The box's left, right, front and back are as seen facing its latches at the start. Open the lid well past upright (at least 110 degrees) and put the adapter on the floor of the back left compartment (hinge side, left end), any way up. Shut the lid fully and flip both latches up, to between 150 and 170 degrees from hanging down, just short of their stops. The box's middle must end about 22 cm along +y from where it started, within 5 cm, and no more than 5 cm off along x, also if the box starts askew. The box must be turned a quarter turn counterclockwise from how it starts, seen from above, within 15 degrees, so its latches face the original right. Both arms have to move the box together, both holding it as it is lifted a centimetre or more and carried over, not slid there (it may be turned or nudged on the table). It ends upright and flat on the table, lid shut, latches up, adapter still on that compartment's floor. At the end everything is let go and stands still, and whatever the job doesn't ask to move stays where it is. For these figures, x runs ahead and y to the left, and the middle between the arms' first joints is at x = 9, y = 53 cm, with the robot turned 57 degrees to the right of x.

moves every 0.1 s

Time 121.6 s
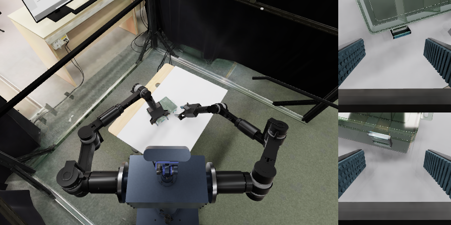C560 R516835446440572536551499586075 L489828419523597501585479549076

R501501501501498502500 L503500499
L501500500
hold
hold
hold
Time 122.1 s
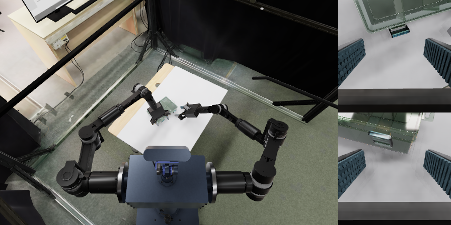C560 R516835446439570536550500587075 L489828419523597501585479548076

R499500501 L499503501
R498500503 L498507501
R496500503 L497509502
R494500503 L496510503
R496500502 L498506502
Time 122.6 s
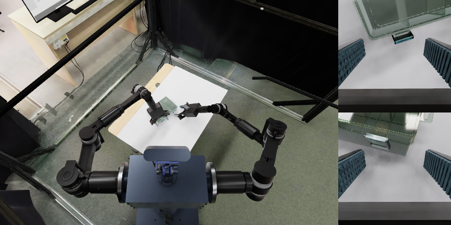C560 R515835447439570536550500586075 L488831420523597501585479548076

R497500502 L498505502
R496500503 L497506503
R494500503 L497505503
R494500503 L497503503
R495500502 L498501503
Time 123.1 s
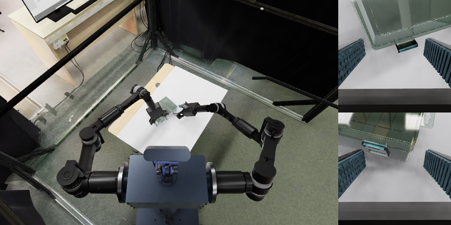C560 R512835448439570536550500586075 L487833422523597501585479548076

R496500502 L499501502
R498500501500500500495 L499501501500500500495
R499500500500500500495 L499500500500500500495
R500500500500500500495 L500500500500500500495
R500500500500500500490 L500500500500500500490
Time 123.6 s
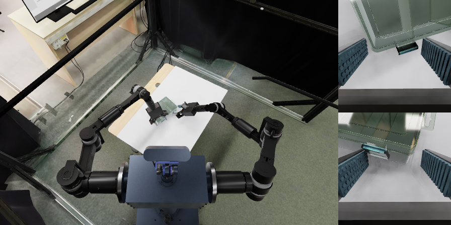C560 R512836449439570536550500586067 L486833422523597501585479548070

R500500500500500500490 L500500500500500500490
R500500500500500500490 L500500500500500500490
R500501500500500500490 L500500500500500500490
R500500500500500500495 L500500500500500500495
R500500500500500500490 L500500500500500500490
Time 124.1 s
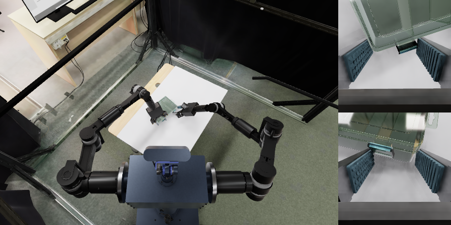C560 R511835448439570535550500587055 L487833422524597501585479549060

R500500500500501500495 L500500500500500500495
R500500500500500500495 L499500500500500500495
R500498500500500500495 L500497500500501500495
R500495499500500500505 L500494500500501500505
R501491500 L499491500
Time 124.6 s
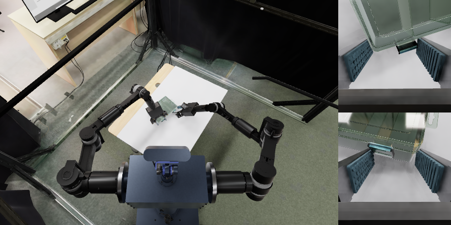C560 R511834448439571535550500586055 L487832422524597501585479549060

R501489500 L499489500
R500487500 L500487500
R500486500 L500486501
R501492501 L500492500
R500498501
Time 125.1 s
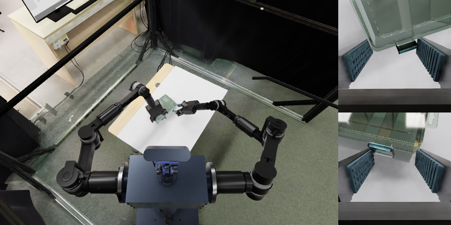C560 R511829448439570536551501586055 L487826422524597501585479549060

hold
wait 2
R497498496501498500500 L498498495500499500500
R494496491501497500500 L497496489500497500500
R496497494 L497497493
R496498494500498500500 L497499493500499500500
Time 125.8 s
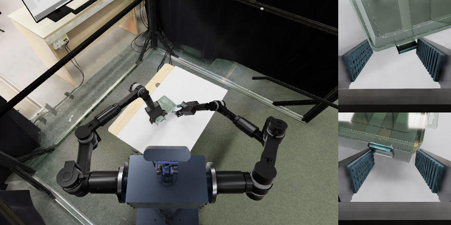C560 R509828445438570534548500588055 L486826419523597501583479552060

R494498491500497500500 L497499488500497500500
R494498491500497500500 L495498487500497500500
R493497491500497500500 L495498488500497500500
R494497491500497500500 L496498489
R494499491500497500500 L496499489500497500500
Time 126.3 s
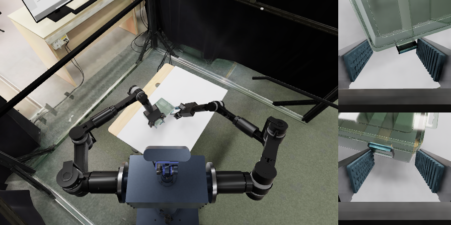C560 R506827440436570530542500591055 L484825412523597503580479556060

R492500490500496500500 L496500488500497500500
R491500489500496500500 L496501487500497500500
R492500489500497500500 L496501487500497500500
R492501489500497500500 L496500487500497500500
R494501493 L497500492
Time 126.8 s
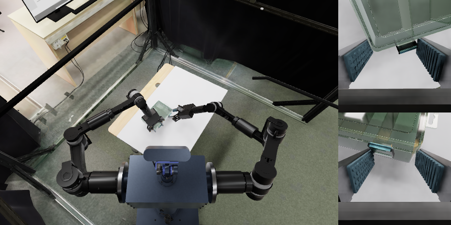C560 R502827435434570527537500593055 L482824406523597504577479561060

R495500493500497500500 L497500492500498500500
R493500490500496500500 L496500488500497500500
R492500489500496500500 L496500487500497500500
R492499489500496500500 L496500487500497500500
R492499490500497500500 L496500487500497500500
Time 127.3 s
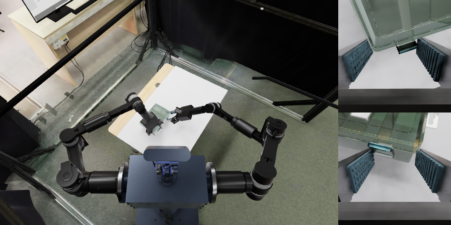C560 R499827430432570522531500595055 L480824399523597505572479566060

R496500494 L497500492
R496500494500498500500 L497500492500498500500
R493500491500496500500 L497500489501497500500
R492500489500496500500 L496501487500497500500
R492500489500497500500 L496501487500497500500
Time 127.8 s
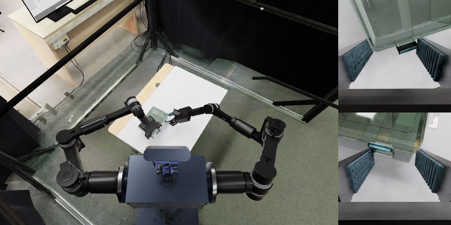C560 R495827425431570518526500597055 L478825394523597507569479570060

R492500489500496500500 L496500487500497501500
R492500489500496500500 L495500487500496501500
R491500489500497500500 L495500488500497500500
R491500489500497500500 L495500488500497500500
R492500489500496500500 L495500487500496500500
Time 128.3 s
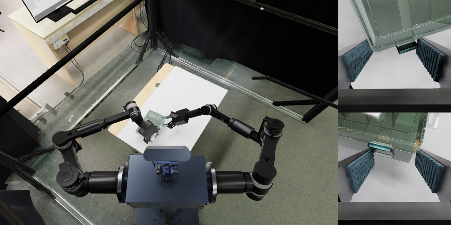C560 R491827419430570513519500598055 L476825387521597508564480574060

R492500490500496500500 L496500487500496500500
R492500490500496500500 L496500488500497500500
R492499489500497500500 L495500487500497500500
R491499489500497500500 L495500487500497500500
R491500489500496500500 L496500487500497500500
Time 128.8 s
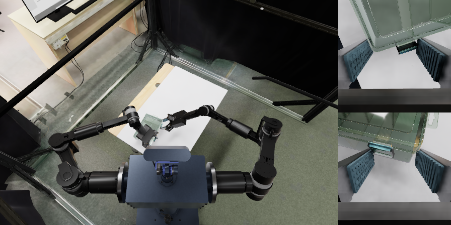C560 R486827413430571509512500599055 L474825380521597510559479578060

R492500489500496500500 L496500488500496500500
R492500490501496500500 L495500488500497500500
R492500490500497500500 L495500487500497500500
R492501490500497500500 L496501487500496500500
R492501491500497500500 L496501488500497500500
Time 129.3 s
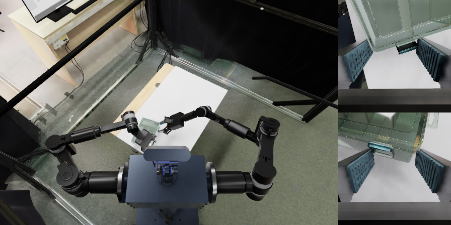C560 R482827407429570504505500600055 L472825373520597511553479582060

R493500492500497500500 L496500490500497500500
R496500495 L498500494
R497503496 L499502495
R496505496500498500500 L499505494500499500500
R496505495 L498505494
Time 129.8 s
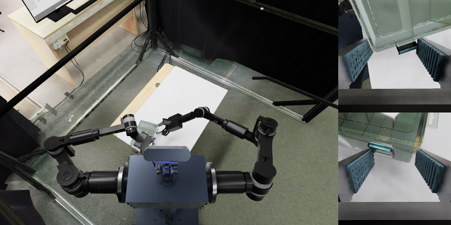C560 R479828404429570501502500600055 L470826370520597512550479584060

R497503497 L499503496500499500500
R499504499 L500504498
R500505500 L500506500
R500505501 L500506500
R500505501 L500505500
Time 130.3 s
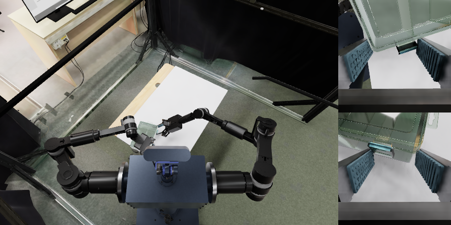C560 R479831404429570501502500600055 L470829369520597512550479584060

R500504500 L500504500
R500504500 L500504500
R500504500 L500503500
R500503500 L500503500
R500503500 L500503500
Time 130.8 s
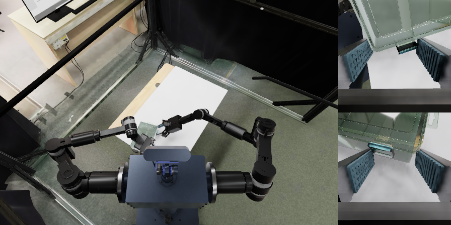C560 R479833404429570501502500600055 L470830369520597512550479584060

R500503500 L500503499
R500502501 L500503499
R500502501 L500502500
R500502500 L500502500
R500502500 L500503500
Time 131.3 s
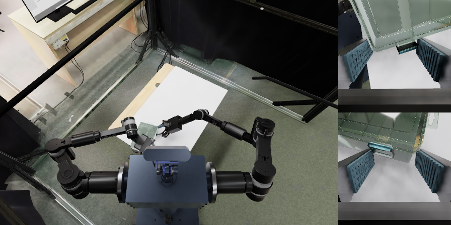C560 R479834404429570501502500600055 L470832369520597512550479584060

hold
R500501500 L500501499
R500502500 L500502499
R499502500 L500503500
R500502500 L500502500
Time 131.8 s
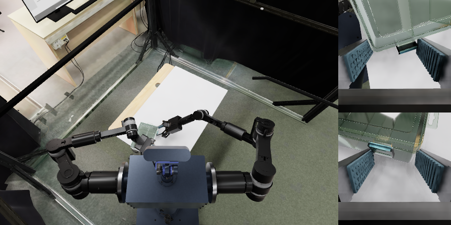C560 R479835404429570501502500600055 L470833369520597512550479584060

R500502501 L499502500
R500502501 L499502500
hold
hold
hold
hold
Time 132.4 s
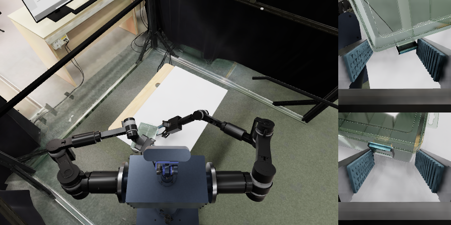C560 R479835404429570501502500600055 L470833369520597513550479584060

R500500501501500500524
R500500501501500500524
R500500500500500500518
hold
hold
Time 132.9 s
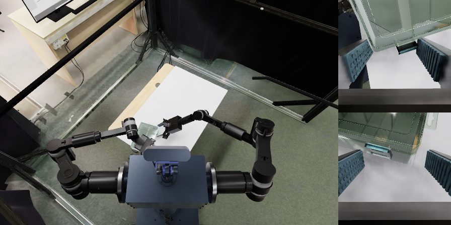C560 R479835404429570502501499600077 L470833369520597513551479584060

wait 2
R503497500
R505493500
R506491500
R507490500
R507490500
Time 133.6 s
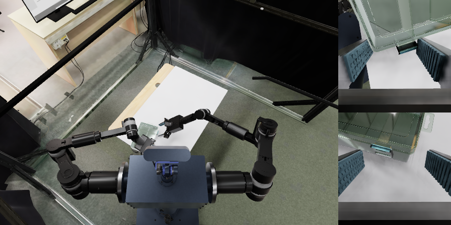C560 R482832404429570502501499600077 L471833369520597512551479584060

R507490500
R506491500
R506492501
R503496501
hold
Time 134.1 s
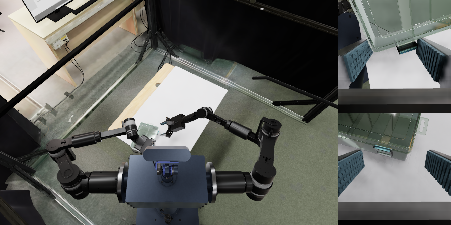C560 R484828404429570502501499600077 L471833369520597512551479584060

hold
hold
R502499500 L501498500500498500500
R503498500 L501496501
R505498501 L505498504500492500500
R507497501 L510500506500486500500
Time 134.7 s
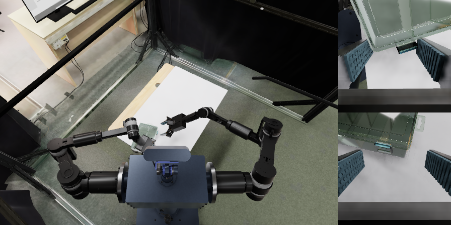C560 R486827404429570502501499600077 L472833369519597513544480588059

R508497501 L511500508500485500500
R508497501 L511500508500485500500
R505498501 L508500505500491500500
R506498501 L508499506500491500500
R508497500 L509500509500486500500
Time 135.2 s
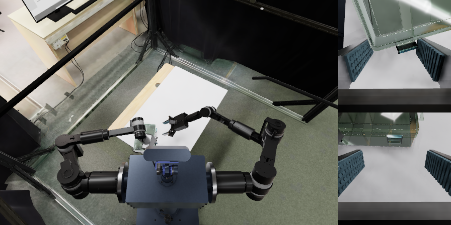C560 R489826404429570502501499600077 L477833373515597517522480595059

R505498501 L507500506500490500500
R505498501 L506500506500490500500
R507497501 L508500510500486499500
R505498501 L506500507500491499500
R505498501 L505500507500490500500
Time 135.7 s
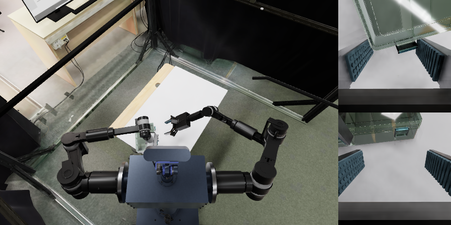C560 R492825405429570502502499600077 L480833377511597520504480598059

R507497501 L506500510500485500500
R506498501 L505499507500490500500
R505498500 L505499507500491500500
R507497500 L505500511500486500500
R505498501 L504500508500490500500
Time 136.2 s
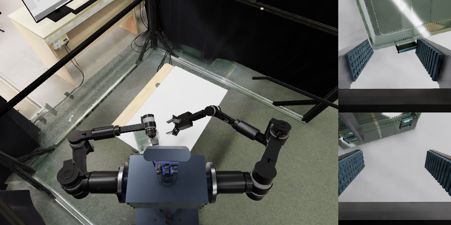C560 R496823405429570502502499600077 L482833382506597522483480596058

R505498501 L504500508500490500505
R507497500 L504500512500486499500
R506498501 L503500508500490499500
R506498501 L502500508500490500500
R507497501 L503500512500485500500
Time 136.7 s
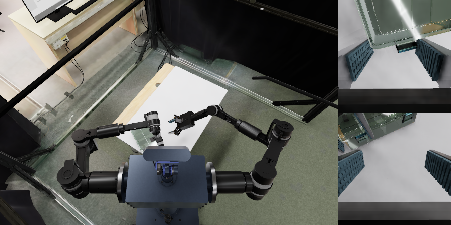C560 R499822406429570502501499600077 L484833388502597523463480591058

R505498501 L502500507500490500500
R505498501 L501500508500491500500
R507497501 L501500513500486500500
R505498501 L501500508500490500500
R505498500 L500500507500490499500
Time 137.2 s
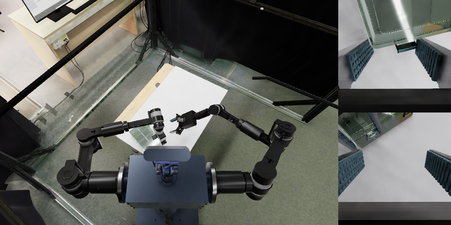C560 R502821406429570502502499600077 L484833393497597523446479582058

R507497500 L499500512500485499500
R505498501 L500500509500490500500
R506498501 L500500508500490500500
R507497501 L498499511500486500500
R505498501 L499499508500491500500
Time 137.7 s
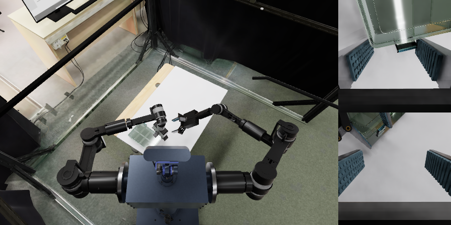C560 R505820406429570502502499600077 L483833398492597521430479569057

R505498501 L499500507500491500500
R506498500 L498500509500488499500
R505498501 L498500508500489499500
R505498501 L497500508500490500500
R505498500 L497500507500490500500
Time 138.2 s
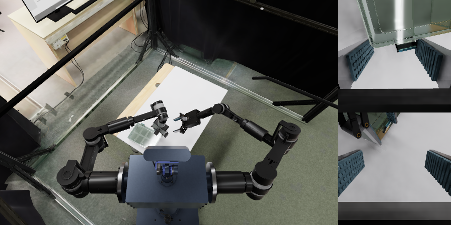C560 R508819407429570502502499600077 L482833402489597520419480555057

R504498500 L497500506500491500500
R504498501 L498500506500492500500
R502499501 L498500506501492500505
R501500500 L497500505501493500500
R501500500 L497500504500494500500
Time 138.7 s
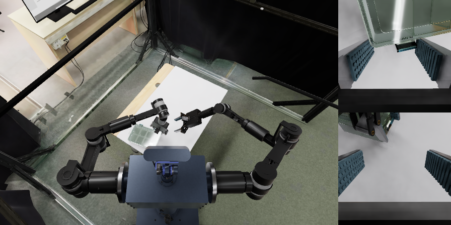C560 R509818407429570502502499600077 L480833405486597518413479544057

R501499500 L498500504500494499500
L498500503500494499500
R501500500 L498500503500495500500
L499500503500496500500
L499500502500496500500
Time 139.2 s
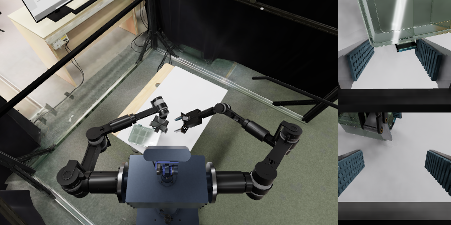C560 R509818407429570502502499600077 L479833407485597517410479538057

L498501502500496500500
L498501502500496500500
L499500502500496500500
L499500502501496500500
L499501501501496499500
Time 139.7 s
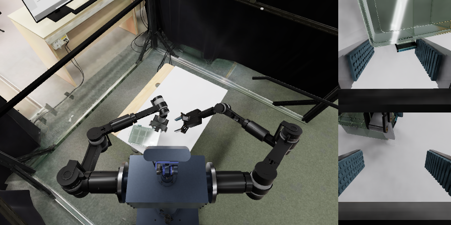C560 R509818407429570502502499600077 L479833408484597517408479532057

L499501501500496499500
L498501502500496500500
L498501502500496500500
L499500502500497500500
L499501502500496500500
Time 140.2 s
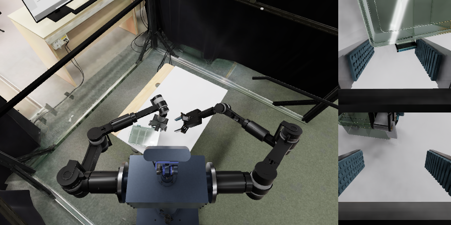C560 R509818407429570502502499600077 L478833409483597516406479528056

L499501502500496500500
hold
hold
hold
hold
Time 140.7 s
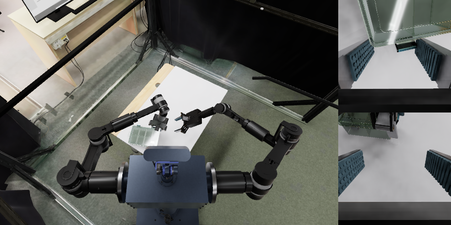C560 R509818407429570502502499600077 L478833409482597515406479526056

L500500500500499499521
L500500500500499499521
L499500500500499500517
L500500500500500500505
hold
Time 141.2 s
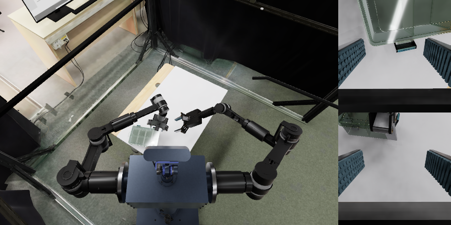C560 R509818407429570502502499600077 L477833409483597515405479525076

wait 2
L500495501
L500490502
L500488503
L500487503
L500486501
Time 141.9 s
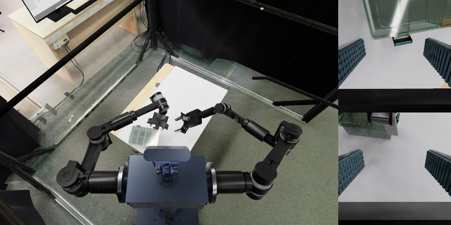C560 R509818407429570502501499600077 L478828410483597515405480525076

L499486500
L499487500
L500487500
L500486500
L500486500
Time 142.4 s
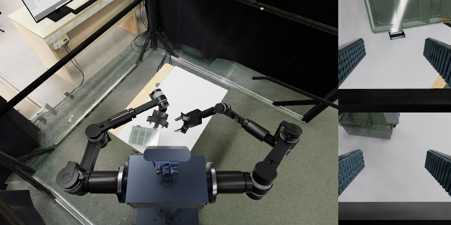C560 R509818407429570502501499600077 L478821410483597515405480525076

L500492500
L500492500
L500488500
L500490500
L500496500
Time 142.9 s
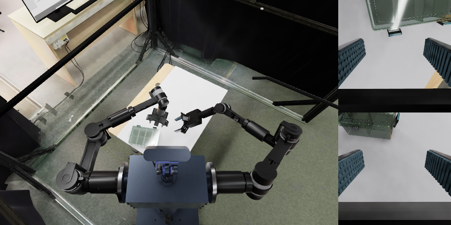C560 R509818407429570502501499600077 L478816410483597515405480525076

hold
hold
hold
hold
hold
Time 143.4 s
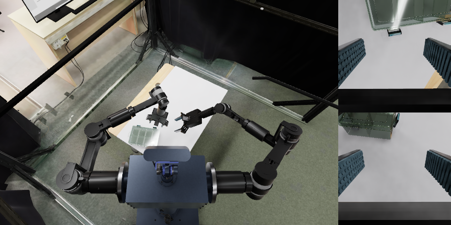C560 R509818407429570502501499600077 L477816410483597515405480525076

hold
hold
hold
hold
hold
